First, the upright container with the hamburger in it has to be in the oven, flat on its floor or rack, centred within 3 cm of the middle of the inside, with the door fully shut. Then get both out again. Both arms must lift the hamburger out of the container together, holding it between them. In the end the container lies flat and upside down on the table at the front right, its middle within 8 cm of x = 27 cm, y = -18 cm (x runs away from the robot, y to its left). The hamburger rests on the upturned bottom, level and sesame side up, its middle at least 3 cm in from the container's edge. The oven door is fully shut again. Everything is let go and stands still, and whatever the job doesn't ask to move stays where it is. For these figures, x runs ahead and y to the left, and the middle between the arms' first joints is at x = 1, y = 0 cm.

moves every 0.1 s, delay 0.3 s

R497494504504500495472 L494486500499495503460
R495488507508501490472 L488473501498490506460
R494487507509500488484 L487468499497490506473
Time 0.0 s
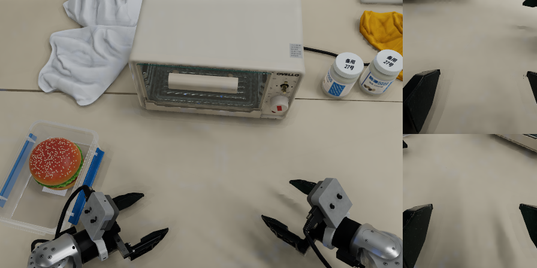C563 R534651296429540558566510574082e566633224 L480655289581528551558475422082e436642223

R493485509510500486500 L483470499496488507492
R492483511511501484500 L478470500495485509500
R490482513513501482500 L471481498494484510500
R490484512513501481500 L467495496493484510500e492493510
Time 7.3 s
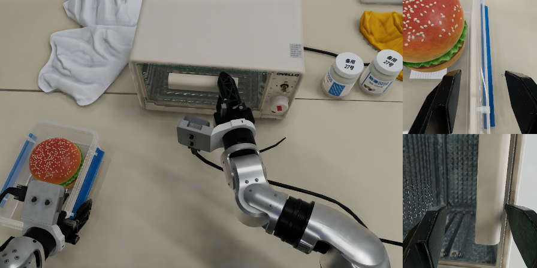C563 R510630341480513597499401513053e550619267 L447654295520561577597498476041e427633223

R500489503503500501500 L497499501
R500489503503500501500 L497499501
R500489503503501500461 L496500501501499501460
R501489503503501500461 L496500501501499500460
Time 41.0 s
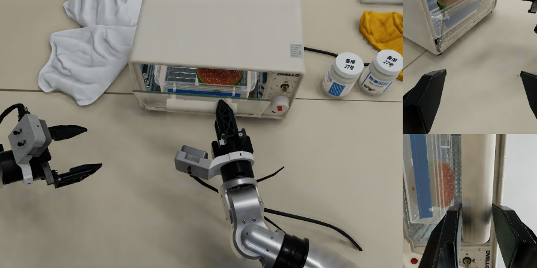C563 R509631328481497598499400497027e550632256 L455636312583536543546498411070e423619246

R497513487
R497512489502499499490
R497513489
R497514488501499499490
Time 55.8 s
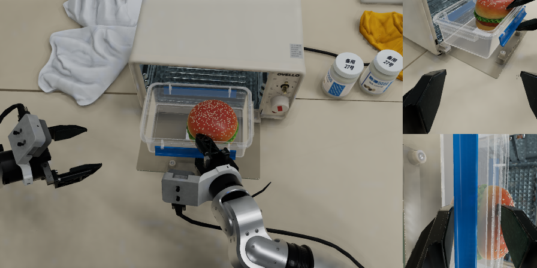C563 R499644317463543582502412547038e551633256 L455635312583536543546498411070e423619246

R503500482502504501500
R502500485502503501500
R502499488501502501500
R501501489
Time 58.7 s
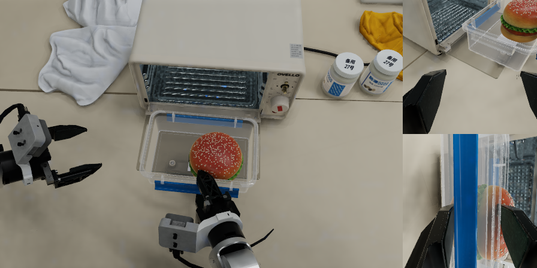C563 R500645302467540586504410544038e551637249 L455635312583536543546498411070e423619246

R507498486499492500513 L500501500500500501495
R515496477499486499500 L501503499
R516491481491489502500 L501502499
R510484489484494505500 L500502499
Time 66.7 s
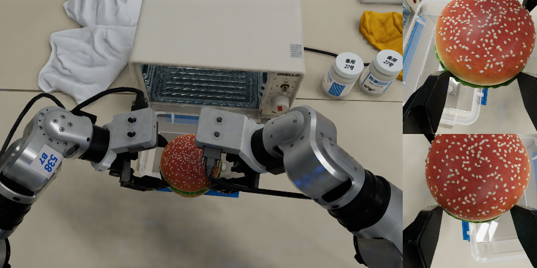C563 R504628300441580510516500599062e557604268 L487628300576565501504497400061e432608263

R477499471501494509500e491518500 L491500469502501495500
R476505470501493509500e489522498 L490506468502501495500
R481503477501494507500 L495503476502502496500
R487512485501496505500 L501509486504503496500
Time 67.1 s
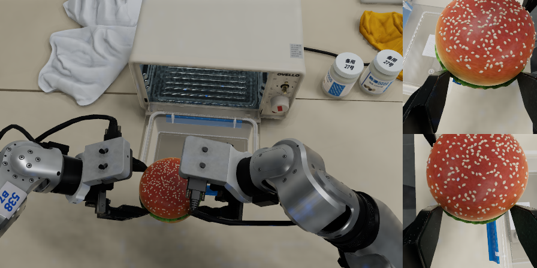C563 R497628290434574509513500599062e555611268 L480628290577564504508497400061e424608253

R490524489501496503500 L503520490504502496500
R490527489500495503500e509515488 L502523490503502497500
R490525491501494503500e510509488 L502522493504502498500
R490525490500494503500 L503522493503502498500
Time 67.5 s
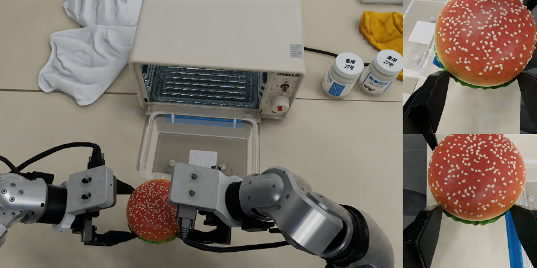C563 R492633284430571507510500599062e553617266 L476634282578563506511495401061e419609243

R490525490499495503500 L502523492502502498500
R491520492500496502500 L503518493503503498500
R492516493499496503500 L504514494502503498500
R492513494499497503500 L504512495501503498500
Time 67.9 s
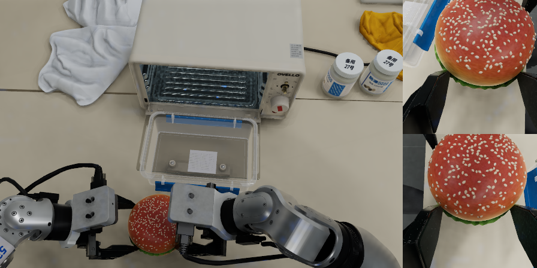C563 R491645282430571506507499600062e556623261 L475645280578562508513496401062e419613237

R492510494499497503500 L504509495501503498500
R492507494499497503500 L504508495500503498500
R492505494499496503500 L504507494500503498500
R492505495499496503500 L504507494500503498500
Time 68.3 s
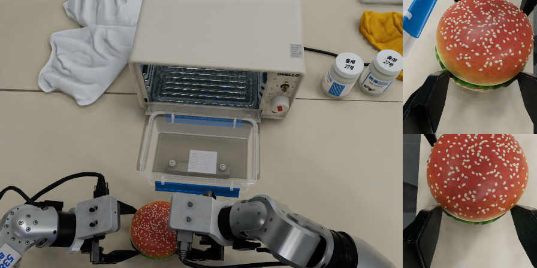C563 R491650281430571506507499600062e557625259 L475649280578562509513498401062e419615236

R492505494499496504500 L504507494500503498500
R493505494499497504500 L505507494500503498500
R493502494499497504500 L505505494499503498500
R493499494499497503500 L504503494499503499500
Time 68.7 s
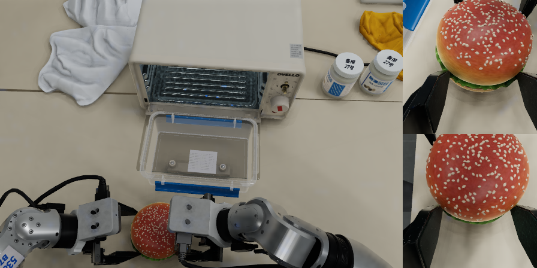C563 R491653281431572506507499600062e558626258 L475652280578562509513499401062e419617236

R493497494499497503500 L504501494499503499500
R493497494499496503500 L504500494
R492496494499496503500 L504500494499502498500
R493496494499496503500 L504500494
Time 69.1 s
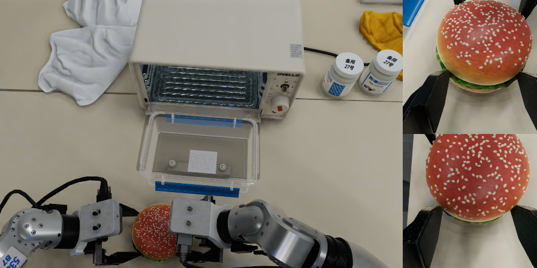C563 R491655281430572506507499600062e558626257 L475653280578562509512499401062e419618236

R493496494499497504500 L504500494499502498500
R492496494499497504500 L504500494499502498500
R492496494499497504500 L504500494499503498500
R493496494499497504500 L504500494
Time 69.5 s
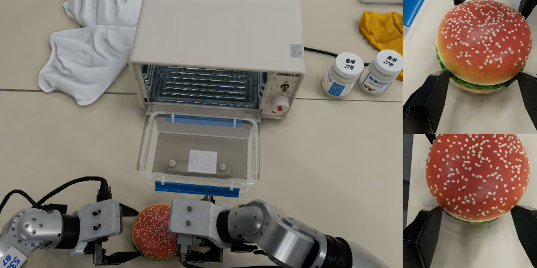C563 R491655281431572506507498600062e558626257 L475653280578562509512499401062e419618236

R493496494499497504500 L504500495
R493496494499497503500 L504500495
R493496494499497503500 L504500495
R493496494499497503500 L504500495
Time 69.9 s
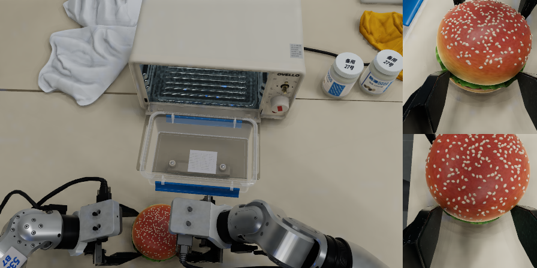C563 R491655281430572506507499600062e558626257 L475653280578562509512499401062e419618235

R492496494499497504500 L504500495
R499496494499497504520 L497501494
R506495494499497504520 L490502493
R517490495502497503510 L482501497500502498500
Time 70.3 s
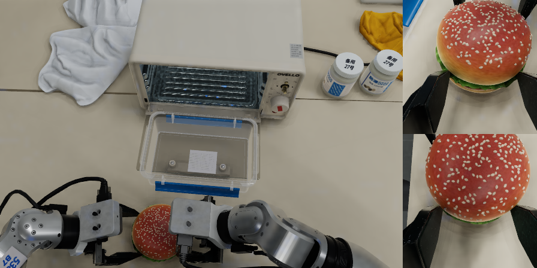C563 R491655281431572506507498600062e559626256 L475653280578562509512499401062e419618235

R528489498503500501500 L475499504500500498500
R530482498508500501500 L475493509501502493500
R530477499512501502500 L475489512501503489500
R527478500512501502500 L478489512500503489500
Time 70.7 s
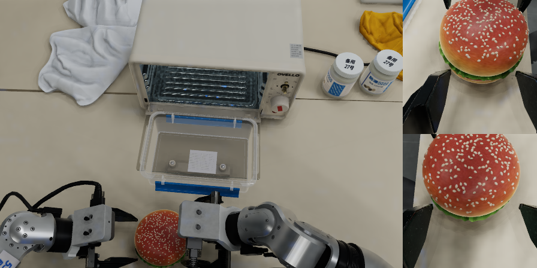C563 R495654280429570506505497600081e563625253 L473653278582558505508498400061e419618234

R518484504515501500500 L480491512507502495500
R511490510519502498500 L482494513514500501500
R510495514522504496500 L485496515519499505500
R510498515523505495500 L486498516521498507500
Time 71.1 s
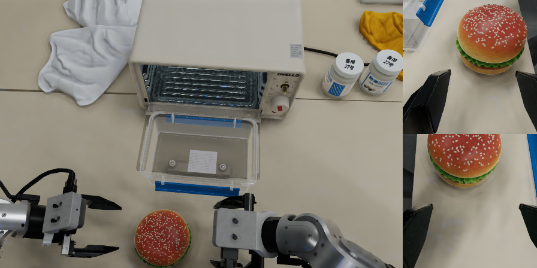C563 R506648280429569516507484598081e572619244 L466648282589546503502501400061e420620234

R510498514523504495500 L487498516522498507500
R510500513522504495500 L487499516522498507500
R509501512522504495500 L488499516522498507500
R508501512522504494500 L488499516522498507500
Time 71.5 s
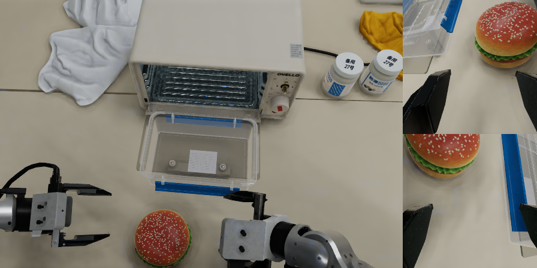C563 R510646285435564540510455589081e574617238 L462645288588546514501528404061e421622234

R508503510522504494500 L488498517522498507500
R508504509521504494500 L487497517522498507500
R507505508521504494500 L490500511514498505500
R507506508521505493500 L493502505506498504500
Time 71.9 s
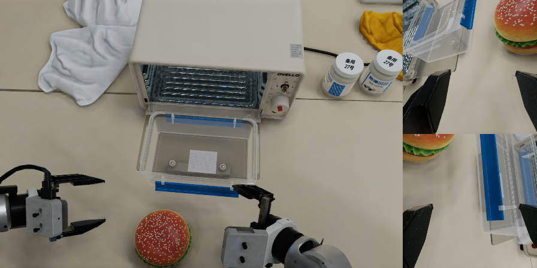C563 R513645290440555558512434574081e575617234 L460644293586544526500551414061e421624234

R506507507521505494500 L495503502500498502500
R507508506520505493500 L496503501
R505507502512503495500 L496503501
R504507502511502495500 L496503500
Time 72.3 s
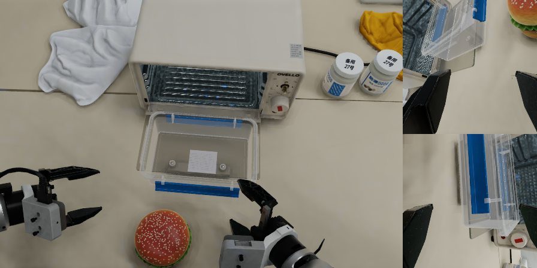C563 R515645293448540575510415552081e574620232 L458643296584542534498565424061e423626235

R505507503513503496500 L496503500
R504508502512503496500 L496503500
R504508501513503495500 L496503500
R504507502514503495500 L496503500
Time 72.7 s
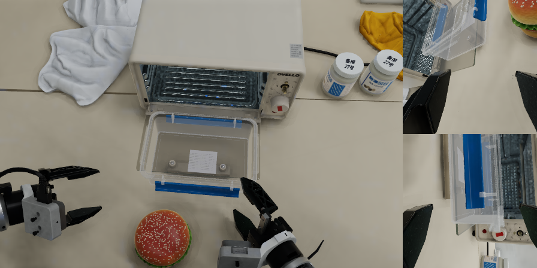C563 R516645296453526584507406533081e573623231 L458643296584542534499565424061e423626235

R504507502512503495500 L496503500
R503507499505501497500 L496503500
R502506497 L496503500
R501505497 L496503500
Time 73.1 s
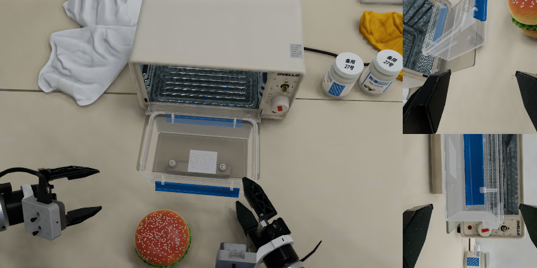C563 R517645298457512590503401515081e571627230 L458643296584542534499565424061e423626235

R501506497 L497503501
R501506497 L498502501
R501506497
R501506497
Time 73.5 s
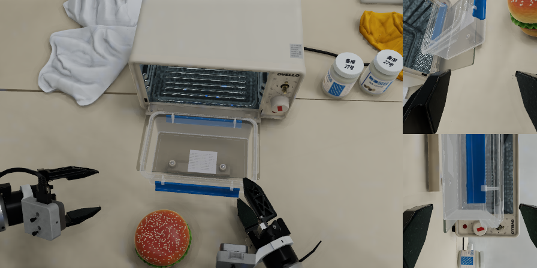C563 R518645298458509590502401510081e570628230 L458643296583543535499564423061e422626235

R501506497
R501506497
R501506497
R501506497
R500505497
R500503498
R500502499
hold
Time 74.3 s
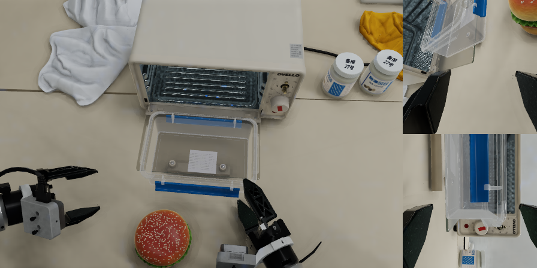C563 R518646298458510590501401512081e570628230 L457643296583543535499564423061e422626235

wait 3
R498502505
R495502511
R493502515
R493503515
R494503514500499500500
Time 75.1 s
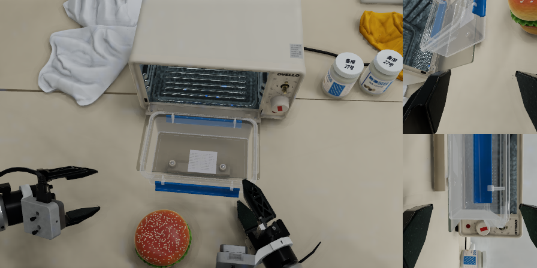C563 R517647299458510590501401512081e569628231 L457644296583544535499564423061e422626235

R494503513
R495502511
R497501507
R497501506
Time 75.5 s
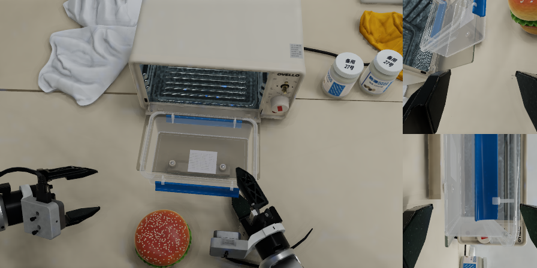C563 R515648304457510590501401512081e567630235 L457644296583544535499564423061e422626235

R496500506
R495499508
R496499508500499500500
R497499506
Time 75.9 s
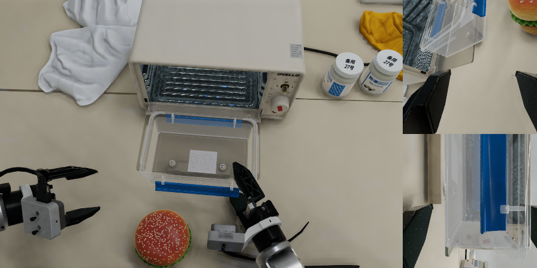C563 R514648306457510590501401512081e566631237 L457644296583544535499564423061e422626235

R498500504
R499499503
R499498502
R499497502
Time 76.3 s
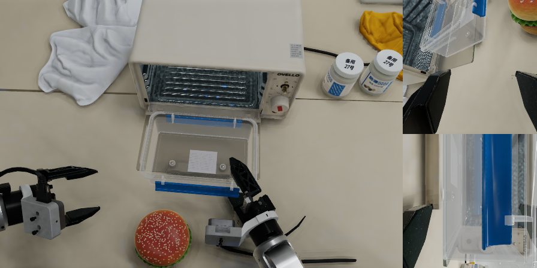C563 R513649308457511589500401512081e565631238 L457644296583544535499564423061e422626235

R499497502
R499497502
R499497502
R499497502
R499498501
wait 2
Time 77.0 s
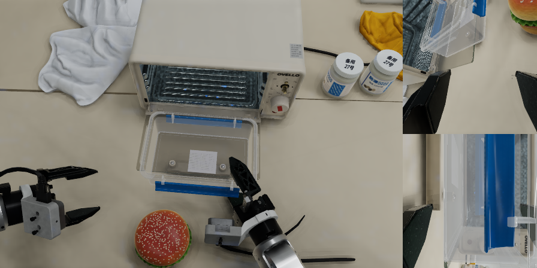C563 R513649308456511589500401513081e565631239 L457644296583544535499564423061e422626235

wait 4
R500494501503500500463
R500489501506500499463
R500490500506500499478
R500491500505500500490
R500494500503500500490
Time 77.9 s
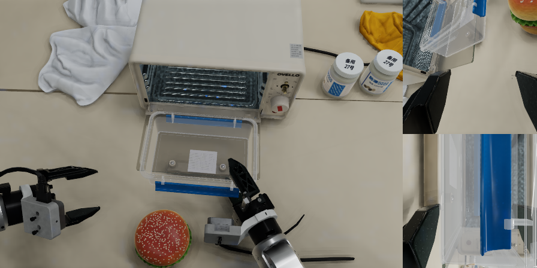C563 R513648309456510589500401512056e565632239 L457644296583544535499564423061e422626235

R500495500502500500490
R500495500
R500496500
R500496500
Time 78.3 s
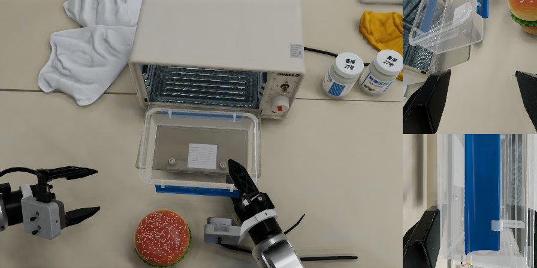C563 R513647309457509590500400510056e565632239 L457644296583544535499564423061e422626235

R500496500
R500496500
R500496500
R500496500
R500496500
R500497500
R500497500
R500498500
R500498500
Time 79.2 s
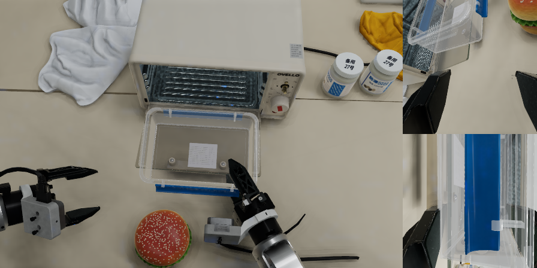C563 R513647309457508590500400509056e565631239 L457644296583544535499564423061e422626235

R500498500
R500498500
R500498500
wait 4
R503486495 L500500500500500500521
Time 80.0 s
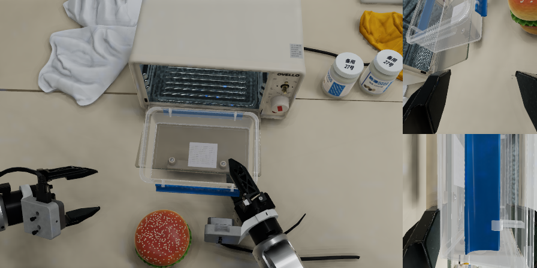C563 R513646309457507590500400508056e566631239 L457644296583544535499564423061e422626235

R507472491500500501490 L500500500500500500521
R507466489 L500500500500500500511
R513475488499503509490
R519485486496505516490
R525490485496507520490
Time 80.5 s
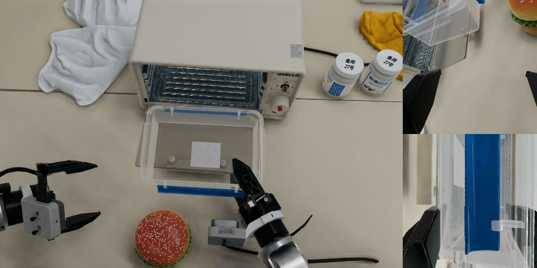C563 R515640307456507590499400507056e568629237 L457644296583544535499564423081e422626235

R525489486497507521490
R525490485497507522490
R525491486497507522490
R525490485497506522490
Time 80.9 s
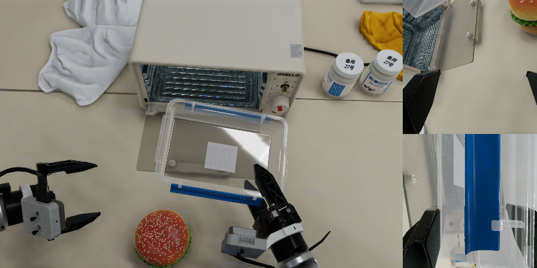C563 R522635301462503593517402510056e572625230 L457644296583544535499564423081e422626235

R525491486497506522490
R525491485497507522490e502485473 L504502506506500502500
R525490486497507522490e500486473 L509505513511500503500
R517492491493503536490 L512508517515501503500
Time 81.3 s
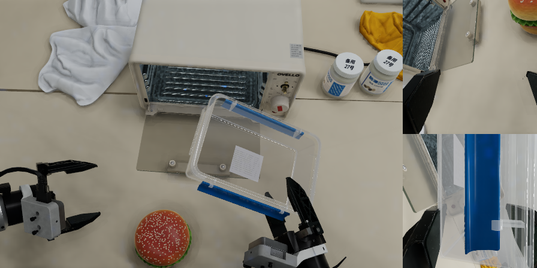C563 R532633295471498596541409510056e574620220 L457644296583544535499564423081e423626235

R507494498490499551490 L512510517515501504500
R502497501487498560490 L511511516514500504500
R502501500485497562490 L512511516514500505500
R502501499485497563490 L512510517515500504500
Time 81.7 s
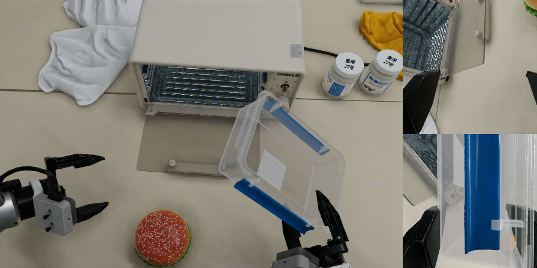C563 R539631291479495598569429511056e574615212 L460645301582540541498574433081e425629238

R502501499485497563490 L513510517515501504500
R501503498484497563490 L512510516515501504500
R502503499485497563490 L512510516515501505500
R502501499485497564490e494506492 L508507510509501503500
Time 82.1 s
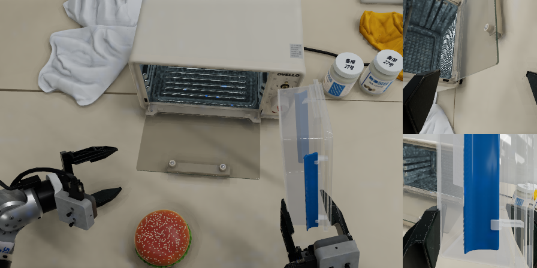C563 R540630291480494598598496520056e572619210 L465647307580535549495585447081e430633242

R502501499486497564490 L504505503504501502500
R502505494490501549490 L502501500
R502510491493506534490 L503499500
R502513488495508524490 L504499499
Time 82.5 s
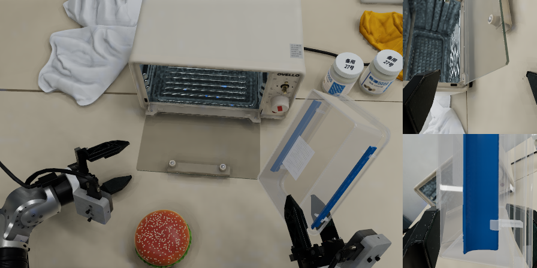C563 R540632291480497598565574515056e570622207 L468651312579531553491591460081e434636246

R501515487495508522490 L504499499
R502515486495508521490 L504498500
R501515486495508521490 L504499500
R501515486496508521490 L504499499
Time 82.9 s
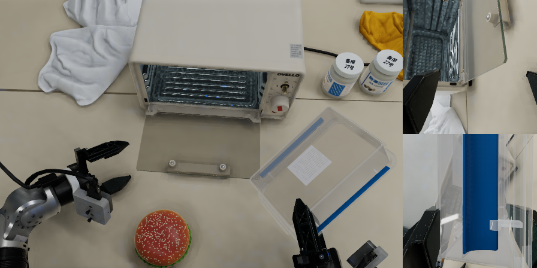C563 R541635289489498599539592506056e566625204 L467651312578531554490591461081e434636246

R500515487496508521490e477506481 L504499499
R500510490497506514490e481504485 L503499500
R499510493498503509490 L504499499
R500509495499502506490 L503499499
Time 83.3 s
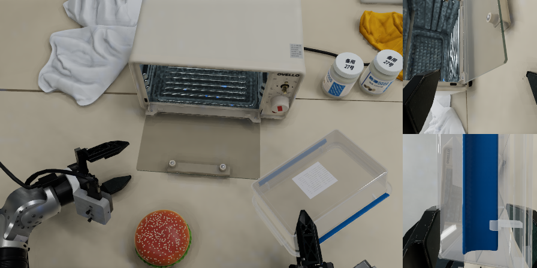C563 R541640285499501600515599499056e560627199 L468651312578531554490591461081e434636246

R500512494499502506490 L504498500
R500512494499502504490 L504498500
R498512495499501503490e487503492 L504498499
R498511496e486503492 L504498499
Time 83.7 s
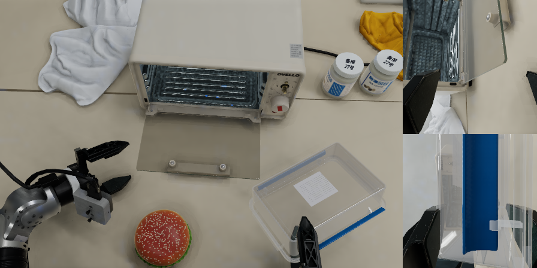C563 R541643284503504600505600496056e556629196 L467651312578531554491591461081e434636246

R499509497 L504498499
R499506497 L503499499
R499504497 L503499499
R499502497 L503499499
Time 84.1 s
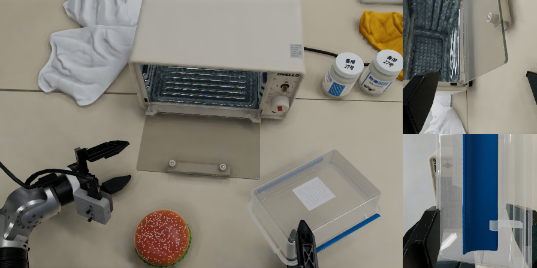C563 R541647283504505600502600495056e552630195 L468651312578531554490592461081e434636246

R499501497 L503499499
R499500497 L503499499
R499500497 L503499500
R499500497 L503499500
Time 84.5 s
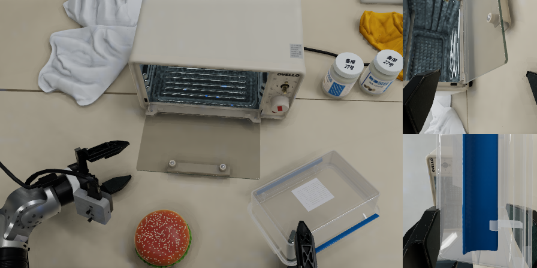C563 R541648283504505600503600495056e552631195 L468650312578531554490592461081e434636246

R499500497 L503499500
R499500497 L503499499
R499500497 L503499499
R499501497 L503499500
R499501498 L503499500
R499501498 L503499499
R499501499 L502499499
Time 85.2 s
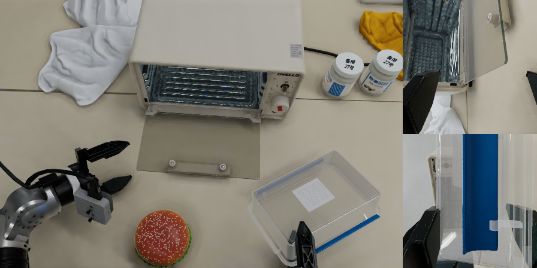C563 R541648283504504600502600496056e552631195 L468651312579531554491592461081e434636246

L502499499
L502499499
L502499499
L502499499
L502499499
L502499499
L502499500
hold
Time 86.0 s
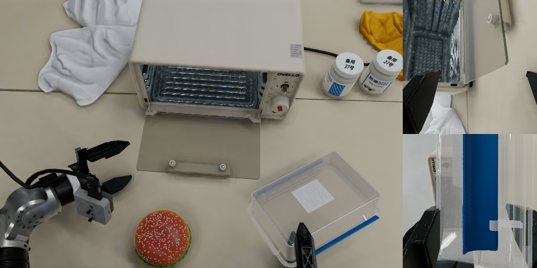C563 R541648282504505600502600495056e552630195 L468650312579531553491592461081e434636246

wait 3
R499504502493500496527 L507501504
R497507504486500492527 L514502509
R497509506481500488516 L517504513
R497509505480499487500 L516505513
R499508503480500487500 L515499512499498501500
R500507501480500487500 L515492511
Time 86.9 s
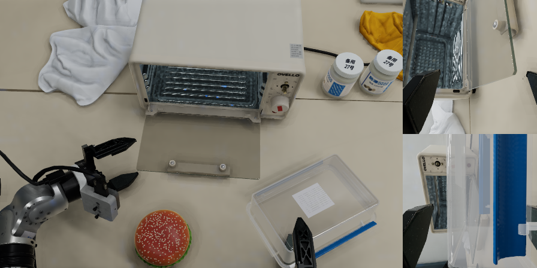C563 R540650284505517598508598482081e552632196 L473650315580529553492592462081e436637248

R507504489486500491500 L511478510500496501500
R514503478493500494500 L507465510501494500500
R514502478497500497500 L505464509502494498500
R511494487503498496500 L502464513502493498500
